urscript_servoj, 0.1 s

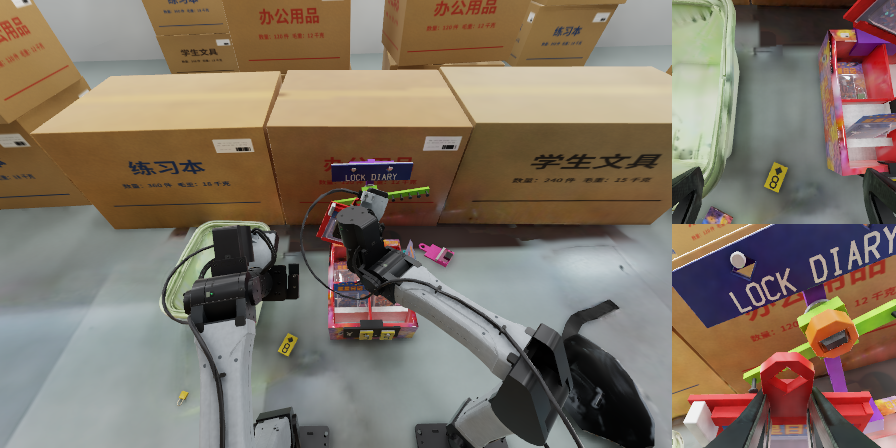R joints 41 90 80 -6 40 31, 423 24 339, 98 -1 -22, -8 -94 -34, 25. L joints 9 64 82 -71 10 7, 262 215 297, 62 -7 -78, -4 -100 5, 97. Camera -71 69 822, 68 1 -73, -1 -100 -2
servoj([0.7172, 1.5756, 1.3954, -0.1112, 0.7046, 0.5432]) # right
rq_move(189) # right
servoj([0.1590, 1.1110, 1.4309, -1.2411, 0.1665, 0.1304]) # left
rq_move(2) # left

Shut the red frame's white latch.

servoj([0.7548, 1.6596, 1.3431, 0.0420, 0.7596, 0.3929]) # right
rq_move(219) # right
servoj([0.2219, 1.1390, 1.4646, -1.2893, 0.1158, 0.0991]) # left
rq_move(1) # left
